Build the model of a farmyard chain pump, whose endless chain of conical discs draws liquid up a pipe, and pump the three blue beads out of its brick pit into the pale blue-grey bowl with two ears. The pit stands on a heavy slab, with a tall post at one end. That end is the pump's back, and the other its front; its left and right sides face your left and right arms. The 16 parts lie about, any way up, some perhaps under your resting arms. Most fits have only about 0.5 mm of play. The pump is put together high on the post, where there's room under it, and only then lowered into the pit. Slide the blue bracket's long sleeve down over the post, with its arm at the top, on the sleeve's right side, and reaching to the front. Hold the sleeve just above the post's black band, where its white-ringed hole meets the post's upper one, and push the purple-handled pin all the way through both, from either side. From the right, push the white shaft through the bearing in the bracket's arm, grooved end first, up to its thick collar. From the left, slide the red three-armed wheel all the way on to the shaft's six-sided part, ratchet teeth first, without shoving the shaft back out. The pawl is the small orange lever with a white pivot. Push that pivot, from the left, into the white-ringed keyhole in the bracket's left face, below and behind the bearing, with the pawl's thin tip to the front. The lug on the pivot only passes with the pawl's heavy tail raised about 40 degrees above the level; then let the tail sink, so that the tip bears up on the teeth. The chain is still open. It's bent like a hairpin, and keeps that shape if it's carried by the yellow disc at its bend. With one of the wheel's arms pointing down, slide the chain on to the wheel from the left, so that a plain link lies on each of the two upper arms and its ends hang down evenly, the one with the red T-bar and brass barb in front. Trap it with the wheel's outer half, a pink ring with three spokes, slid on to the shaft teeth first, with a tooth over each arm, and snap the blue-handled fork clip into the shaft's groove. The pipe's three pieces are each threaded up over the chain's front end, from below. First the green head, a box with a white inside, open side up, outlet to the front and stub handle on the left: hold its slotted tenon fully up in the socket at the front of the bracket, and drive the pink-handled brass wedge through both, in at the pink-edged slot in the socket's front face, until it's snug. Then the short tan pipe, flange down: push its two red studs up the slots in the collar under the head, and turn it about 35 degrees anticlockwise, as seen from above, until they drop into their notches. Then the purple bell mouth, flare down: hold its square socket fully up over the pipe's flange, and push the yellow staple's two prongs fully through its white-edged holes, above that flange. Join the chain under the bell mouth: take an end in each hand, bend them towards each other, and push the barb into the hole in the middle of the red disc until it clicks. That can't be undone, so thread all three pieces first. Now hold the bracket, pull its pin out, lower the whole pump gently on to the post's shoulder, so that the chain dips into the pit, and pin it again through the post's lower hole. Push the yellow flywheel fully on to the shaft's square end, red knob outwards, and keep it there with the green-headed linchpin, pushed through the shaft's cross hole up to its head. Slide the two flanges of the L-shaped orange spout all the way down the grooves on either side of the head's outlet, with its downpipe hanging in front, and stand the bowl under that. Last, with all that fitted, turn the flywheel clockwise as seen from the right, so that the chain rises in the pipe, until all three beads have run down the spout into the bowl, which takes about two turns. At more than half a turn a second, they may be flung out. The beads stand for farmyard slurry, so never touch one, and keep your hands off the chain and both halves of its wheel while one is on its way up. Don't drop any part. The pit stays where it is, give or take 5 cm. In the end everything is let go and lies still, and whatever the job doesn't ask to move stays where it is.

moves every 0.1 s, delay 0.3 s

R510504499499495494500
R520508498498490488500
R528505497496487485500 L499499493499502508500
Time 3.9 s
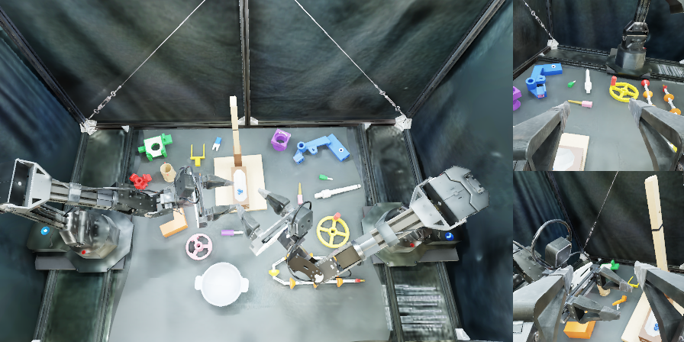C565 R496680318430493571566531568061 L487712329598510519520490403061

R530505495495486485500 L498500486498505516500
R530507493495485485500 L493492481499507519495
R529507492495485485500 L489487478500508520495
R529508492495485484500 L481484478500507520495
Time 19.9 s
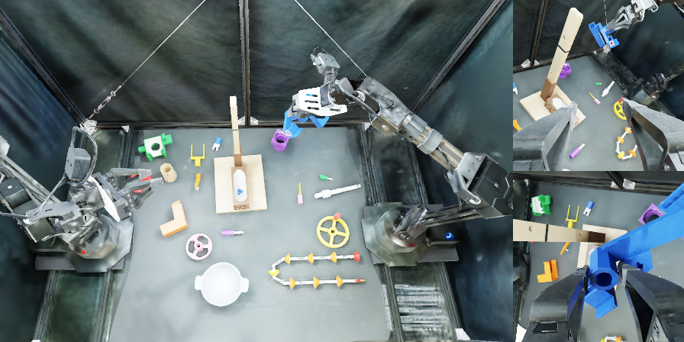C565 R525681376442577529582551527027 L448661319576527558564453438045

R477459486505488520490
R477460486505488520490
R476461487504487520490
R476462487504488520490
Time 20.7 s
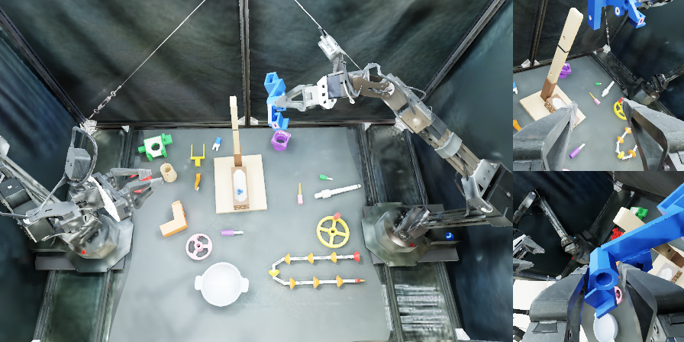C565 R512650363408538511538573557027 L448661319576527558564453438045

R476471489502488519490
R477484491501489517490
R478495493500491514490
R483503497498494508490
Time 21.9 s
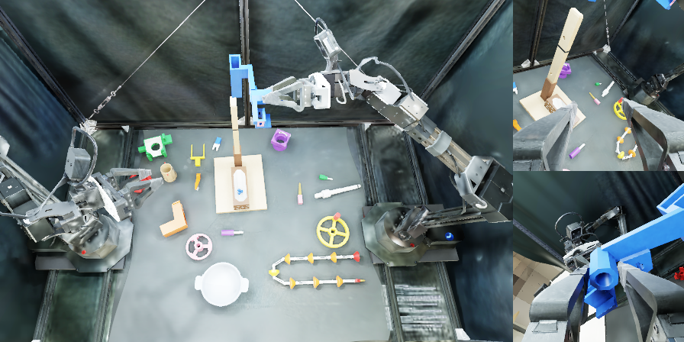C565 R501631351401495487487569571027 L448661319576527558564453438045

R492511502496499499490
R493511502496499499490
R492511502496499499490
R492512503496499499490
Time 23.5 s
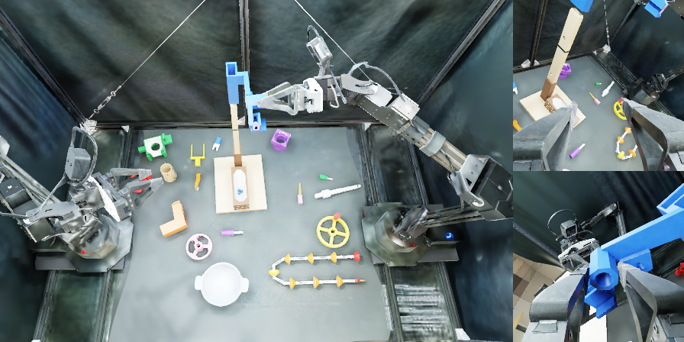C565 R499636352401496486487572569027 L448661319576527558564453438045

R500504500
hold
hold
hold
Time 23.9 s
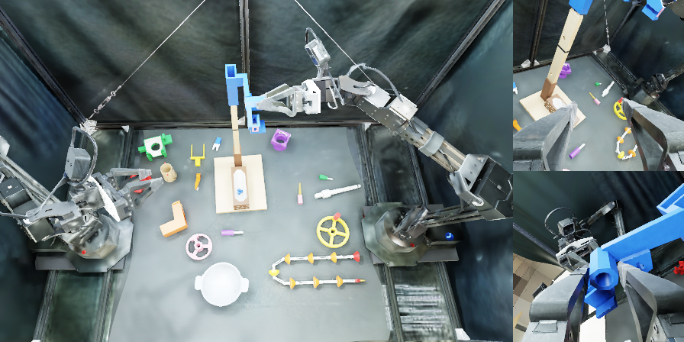C565 R499638353401496486488572569027 L448661319576527558564453438045

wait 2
R501501499
R501502499
R501502499
R501502499
R501502498
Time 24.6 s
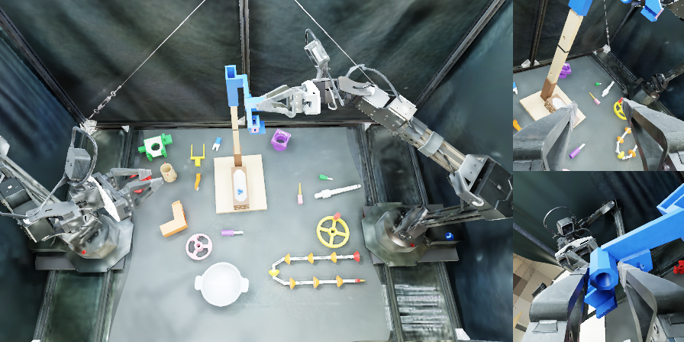C565 R499638353401497486488572568027 L448661319576527558564453438045

R501502499
R502503499
R501506500
R501507500
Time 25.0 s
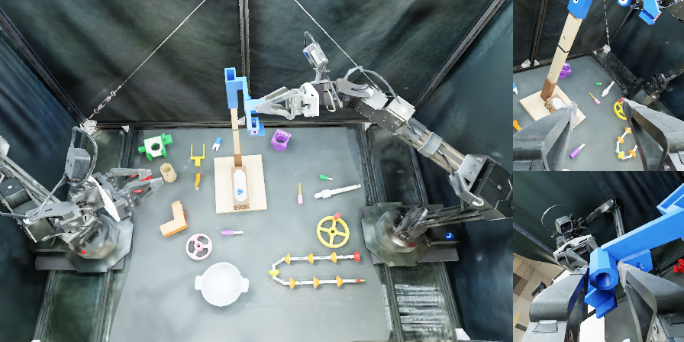C565 R498640352401497486488572568027 L448661319576527558564453438045

R501506500
R501503500
hold
hold
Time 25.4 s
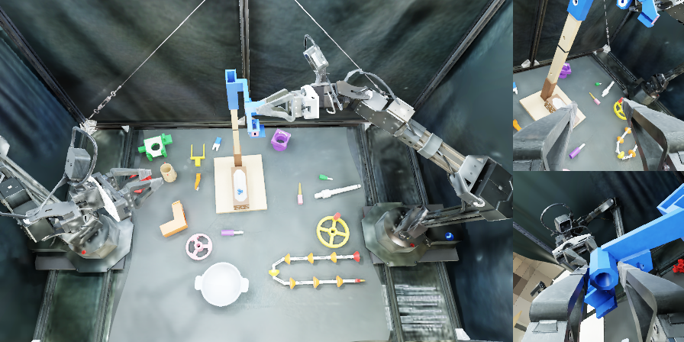C565 R499642352401496486488572569027 L448661319576527558564453438045

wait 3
R501498500
hold
R501498500
R501498500
hold
R501503500499500500507
R501506500
R501506500
R501506501
R500507501
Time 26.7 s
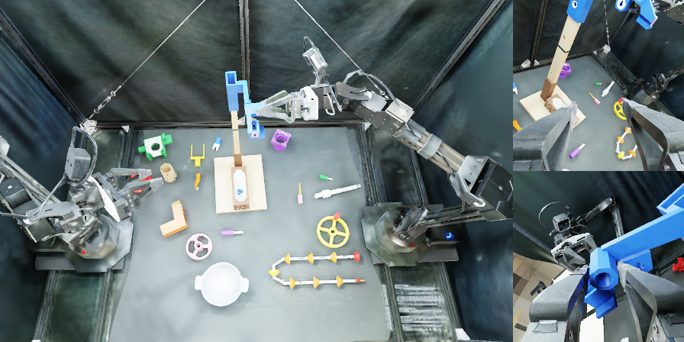C565 R499642352401497486488572568027 L448661319576527558564453438045

R500506501
R500508501
R501508501
R500506500
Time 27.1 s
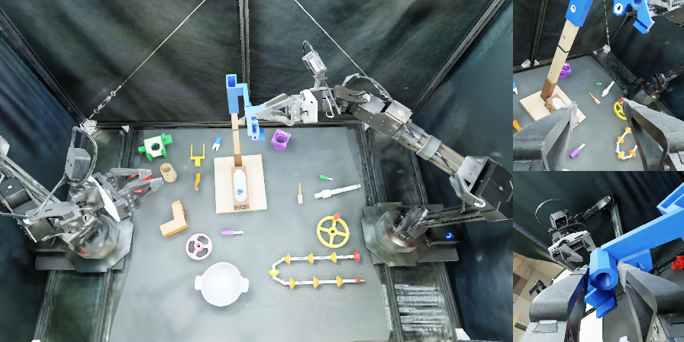C565 R499645352401497486488572568027 L448661319576527558564453438045

R501506500
R500507501
R500507501
R500507501
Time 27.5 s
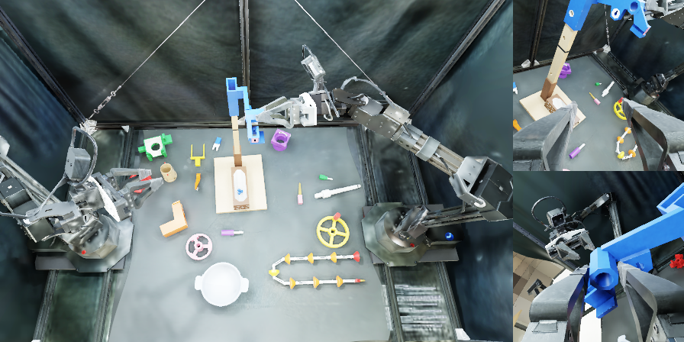C565 R499648352401497486488572568027 L448661319576527558564453438045

R500508500
R500507500
R500507500
R500507500
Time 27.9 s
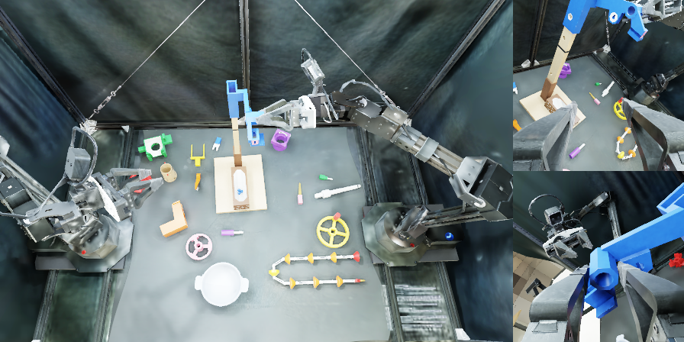C565 R499651352401497486488572568027 L448661319576527558564453438045

R500507500
R500508500
R500509500
R500508500
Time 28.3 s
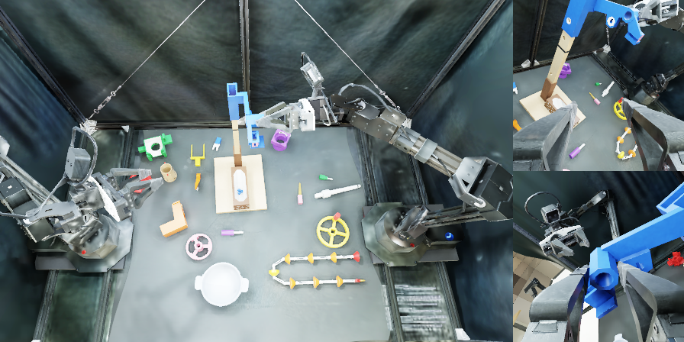C565 R499653352401497486488572568027 L448661319576527558564453438045

R500508500
R500509500
R500508500
R499509500
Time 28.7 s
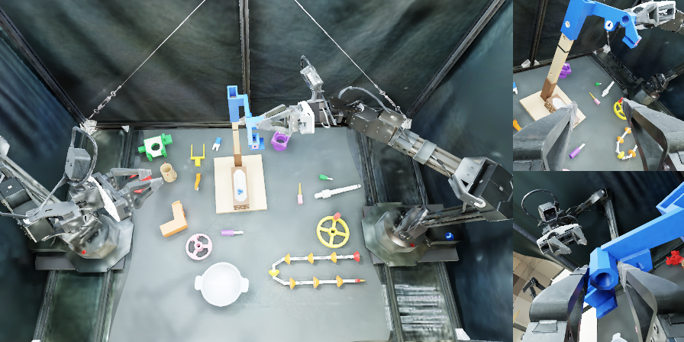C565 R499656352401497486488572568027 L448661319576527558564453438045

R499510500
R499509500
R499510500
R498511500
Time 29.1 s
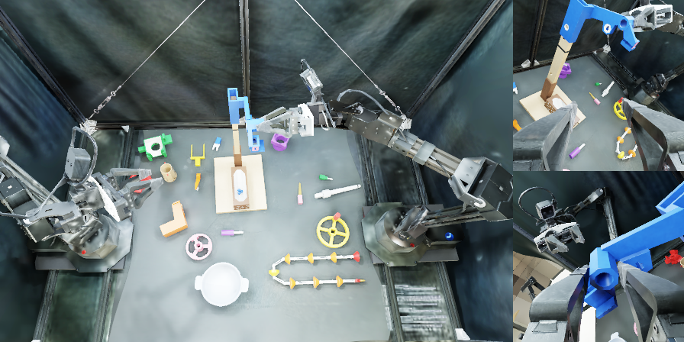C565 R499658352401496486488572568027 L448661319576527558564453438045

R498512500
R498514500
R498517500
R498518501
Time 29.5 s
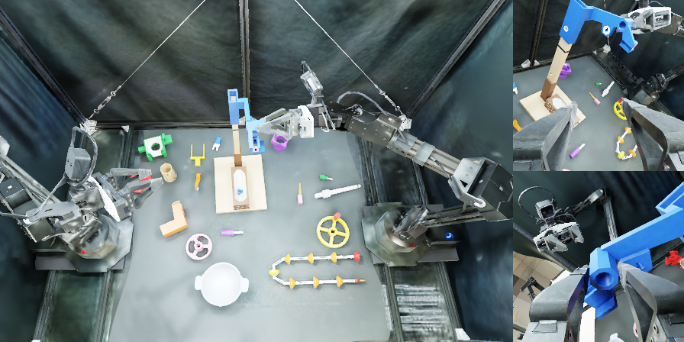C565 R499659352401495487487572569027 L448661319576527558564453438045

R498520500
R500500500500500500500
hold
R500502500
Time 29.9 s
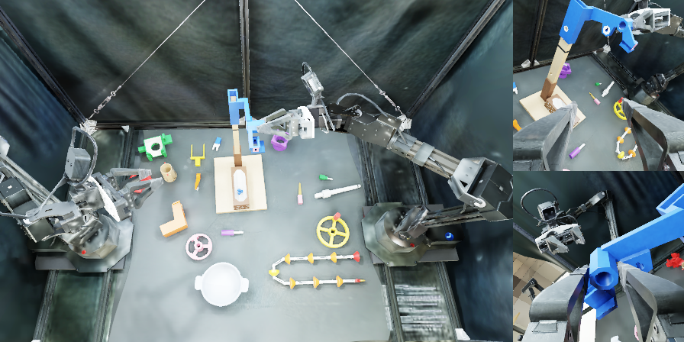C565 R499659352401493487486571569027 L448661319576527558564453438045

R500502499
R500503500
R499502500
R498501501500499497500
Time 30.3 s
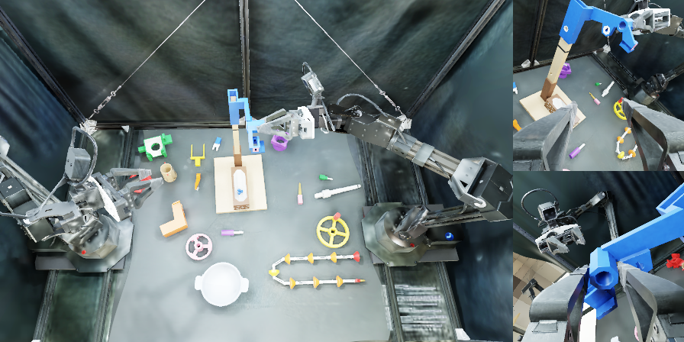C565 R499659352401493487486571569027 L448661319576527558564453438045

R497502501500499496500
R496504501500499496500
R497506501
R497508501
R497509501
R497512502
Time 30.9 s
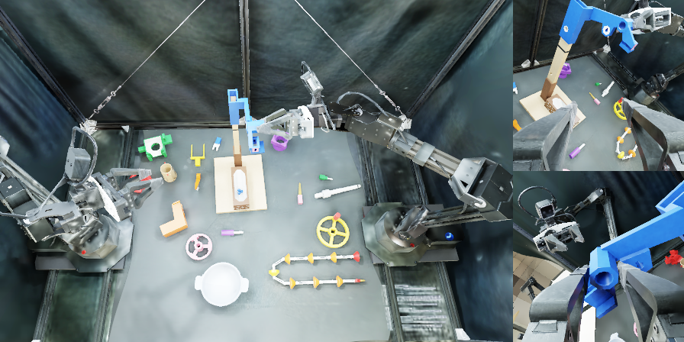C565 R499659352401495487487572568027 L448661319576527558564453438045

R497515502
R497515502
R497518501
R497521502499499497500
